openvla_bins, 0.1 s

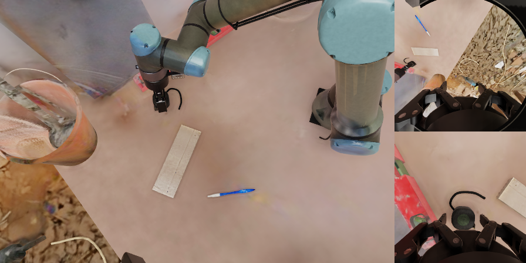R -123 -112 955, 0 36 93, 20 91 -36, 88. L -135 243 399, -44 18 88, -35 87 -35, 87. Camera 877, -1 -36 -93

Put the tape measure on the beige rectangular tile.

128 128 129 128 128 128 255 128 128 128 128 128 128 255
